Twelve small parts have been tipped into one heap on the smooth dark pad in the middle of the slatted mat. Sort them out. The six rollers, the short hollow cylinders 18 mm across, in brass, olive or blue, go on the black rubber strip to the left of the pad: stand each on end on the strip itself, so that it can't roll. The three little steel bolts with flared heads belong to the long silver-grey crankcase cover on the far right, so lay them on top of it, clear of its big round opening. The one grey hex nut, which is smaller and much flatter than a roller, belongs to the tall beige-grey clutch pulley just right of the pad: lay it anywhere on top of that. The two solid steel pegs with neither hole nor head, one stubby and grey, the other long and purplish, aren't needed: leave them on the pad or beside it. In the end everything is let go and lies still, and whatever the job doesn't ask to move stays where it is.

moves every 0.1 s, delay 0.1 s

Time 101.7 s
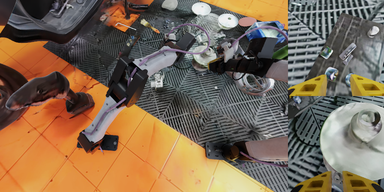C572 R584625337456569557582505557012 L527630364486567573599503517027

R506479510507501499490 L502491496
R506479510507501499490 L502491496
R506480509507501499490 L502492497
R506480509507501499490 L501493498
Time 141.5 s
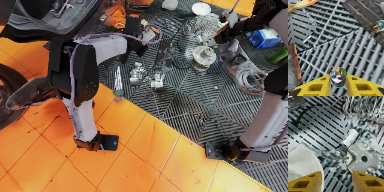C572 R592615374460578548564487576036 L494625371534572561565529430017

R444448503513497511500 L470467516512487488490
R446450501513497511500 L470468514513487488490
R447451500513497511500 L469467513513487488490
R448451500513497511500 L469468512513487488490
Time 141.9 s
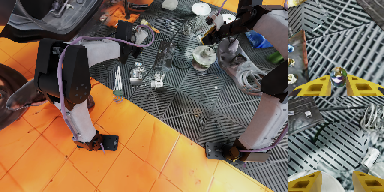C572 R577617373454575547563491577036 L487625369533568565575523438017

R446452499513497512500 L469468511513487488490
R446453498513496512500 L469468511513487488490
R448455497513496512500 L469469510513488488490
R449457496513496512500 L469469508513488488490
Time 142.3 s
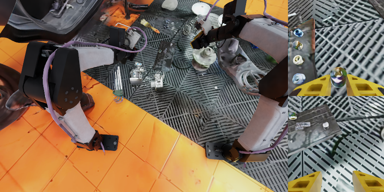C572 R563621370448572546562495578036 L480625366533564569583516446017

R449458495512497513500 L468469506514487488490
R451458495512497513500 L469469505514487489490
R452461496512496513500 L469470505514488489490
R454465496513496513500 L469471505514488488490
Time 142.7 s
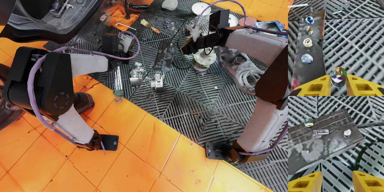C572 R551627366443570544561499579036 L473626361532559574589509455017

R457467497513496513500 L469473505514488488490
R463470502512497511500 L474479510513489490490
R468468509512497510500 L480483517513491493490
R473470513512497509500 L484484521513493495490
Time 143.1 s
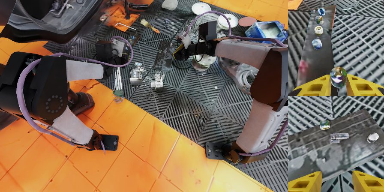C572 R542632363439566544559502580036 L467626358531554578593501463017

R478479510510498508500 L484490520512493496490
R480485507507497507500 L483498517509494497490
R482484505506497506500 L484500514507494499490
R482481505506497506500 L485498515506495500490
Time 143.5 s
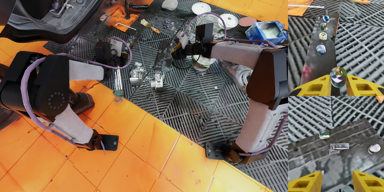C572 R539634365437562547559500580036 L466626359531549581594498465017

R482478506506497506500 L487495516507495500490
R482478507506497506500 L487497517506495500490
R482478507506497505500 L487498517506495501490
R482477508507497505500 L487497518506495501490
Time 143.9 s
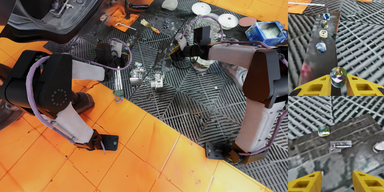C572 R538637365437563546559501580036 L466628360531549582594497465017

R482473509508497506500 L487494519507495501490
R483468510508497506500 L487491519507496501490
R484466510508498506500 L487489519508496501490
R485465509508498505500 L487486519508496501490
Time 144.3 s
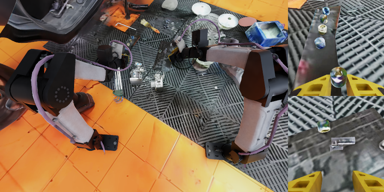C572 R537640365437563545559501581036 L466631360531550581594497465017

R485466509508497505500 L486486519508495501490
R485466508508497505500 L486487519508495501490
R485466508508497505500 L486487519508495501490
R485467508508497505500 L486487518508495501490
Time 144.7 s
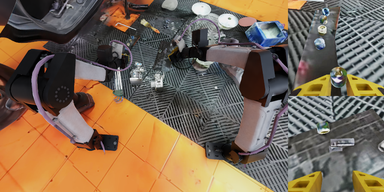C572 R537640365437563546559501580036 L466631360532549581594497465017

R485467508508497505500 L486488518507495501490
R485467508507497505500 L486488518507495501490
R485467507507497505500 L486488518507495501490
R485467507507497505500 L486488518507495501490
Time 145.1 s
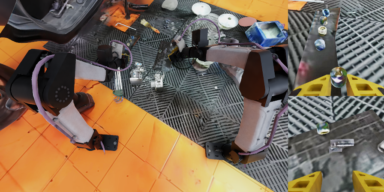C572 R537640365437562546559501580036 L466631360532549581594497465017

R485467507507497505500 L486488518507495501490
R486467507507497505500 L486488518507495501490
R486467507507497505500 L488489515506496501490
R486467507507497505500 L492491510505497501490
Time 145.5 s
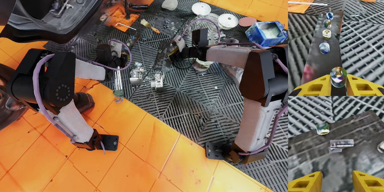C572 R537639366437562546559501580036 L464629362530546583594498467017

R485467507507497505500 L496495505503498501490
R485467507507497505500 L498498503
R487469506507497505500 L498499502
R489472505506498504500 L498500502
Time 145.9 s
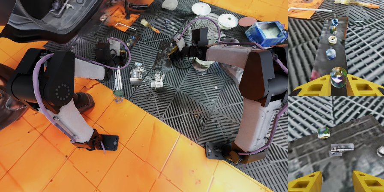C572 R536638366436561546559501581036 L463628364529544585595499468017

R490473505506498504500 L499500502
R490474504505498504500 L499500502
R490474504505498504500 L499500502
R490474504505498504500 L499499501
R490474504505498504500 L499499501
R490474504505498504500
R491475504505498503500
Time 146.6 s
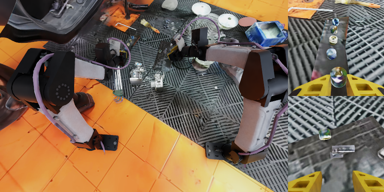C572 R535638366435561546558501581036 L463628364528544585595499469017

R493476505505499503500
R497480504504500502500
R499483503504500501500
R500484503504500501500
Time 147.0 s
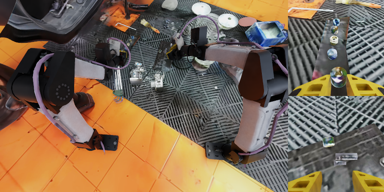C572 R533636367433559546557501582036 L462628364528544585595499469017

R500484503504500501500
R500484502503500501500
R500485502
R501485502
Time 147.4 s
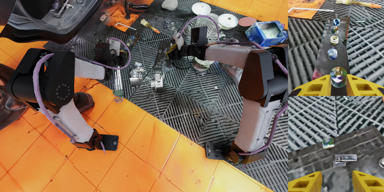C572 R533635367433558546557500582036 L462628364528544586595499470017

R498491504 L500508506
R496497506 L500514511
R494501508 L500518513
R495504507 L499515508
R496513504 L497510506
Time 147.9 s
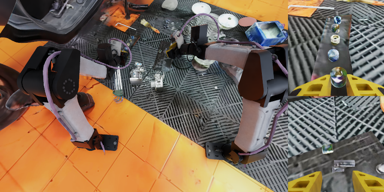C572 R532633369432556548557499582036 L463632367528544585595499470017

R498520502 L496505505
R499521502498502500500 L496505505
R498518503 L496506504
R497515505 L498507504
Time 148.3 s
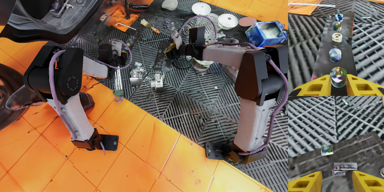C572 R531636369432556548557499582036 L462634369527544586595500470017

R498512505 L498506503
R498511505 L499505502
R499511504 L499504502
R500511504 L499503501
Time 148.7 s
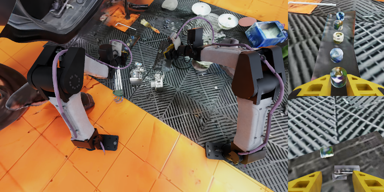C572 R529638370432555548557500582036 L462635370527544586595500470017

R501511503 L498503500
R502511502 L498503499
R502510502 L498503499
R502510502 L498503499
